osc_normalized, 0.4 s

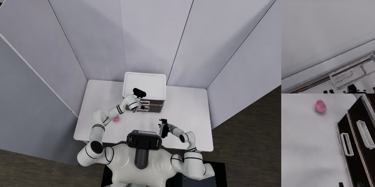R 327 -131 161, 49 42 -76, 86 -11 49, 32. L 415 44 245, 34 -12 -93, -33 -94 0, 0. Camera -93 18 1453, 46 2 -89, 10 -99 2

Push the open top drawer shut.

[-0.012, 0.017, -0.007, 0.024, -0.232, 0.164, 0.01, 0.007, -0.002, 0.011, 0.004, -0.006, 0.000, -0.28]
